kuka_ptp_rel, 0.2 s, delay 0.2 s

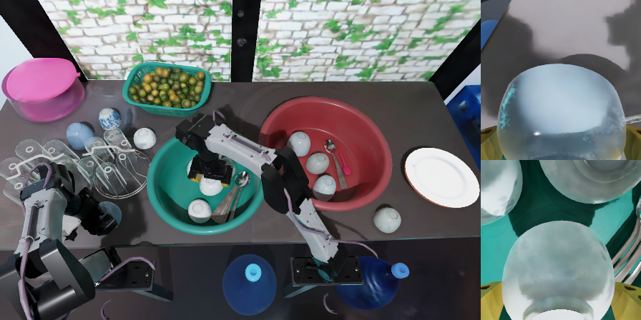R joints 50 134 122 -82 -5 62, 271 37 74, -11 1 -99, -21 -98 2, 74. L joints 28 65 40 -62 12 -106, 165 361 70, 14 -15 -98, 71 70 0, 83. Camera -130 -28 891, 50 -3 -86, -3 -100 2

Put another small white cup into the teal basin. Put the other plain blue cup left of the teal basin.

R: PTP_REL {A1 0.02, A2 0.00, A3 -0.05, A4 0.05, A5 0.00, A6 0.02}
R: GRIP(47.9)
L: PTP_REL {A1 -0.29, A2 1.10, A3 -0.52, A4 1.57, A5 0.63, A6 0.63}
L: GRIP(58.7)
